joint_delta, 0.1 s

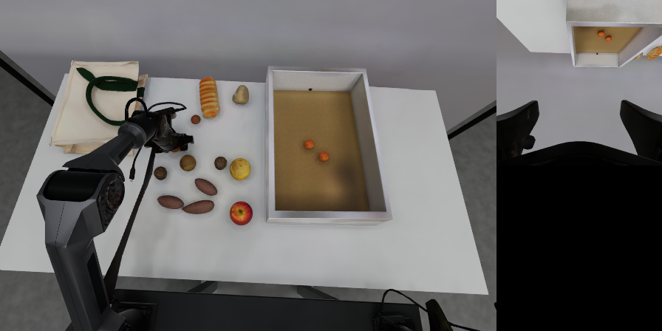R joints -3 2 -30 1 60 -3, 107 -295 328, 90 4 -43, -5 100 -1, 99. L joints -2 140 -96 6 41 -14, 484 307 14, 15 3 -99, -17 99 0, 50. Camera 160 47 758, 35 2 -94, 6 -100 0

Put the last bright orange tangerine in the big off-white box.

L503498503501495498475
